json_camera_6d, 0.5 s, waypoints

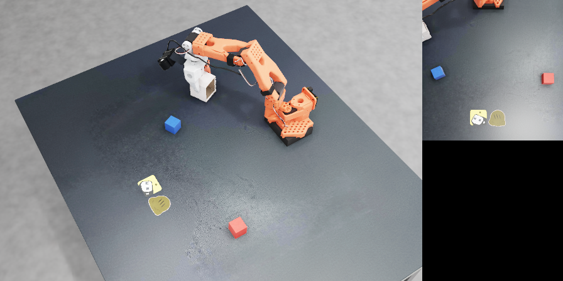R -28 -146 1346, 10 63 77, -47 71 -52, 53. Camera 1049, 0 -59 -81
{"arm": {"position": [-0.028, -0.146, 1.346], "rotation": [0.876, 0.311, -0.369, -0.472, 0.709, -0.524], "gripper": 0.053}}

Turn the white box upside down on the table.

{"arm": {"position": [-0.052, -0.143, 1.278], "rotation": [0.927, 0.375, 0.015, -0.300, 0.763, -0.572], "gripper": 0.013}}
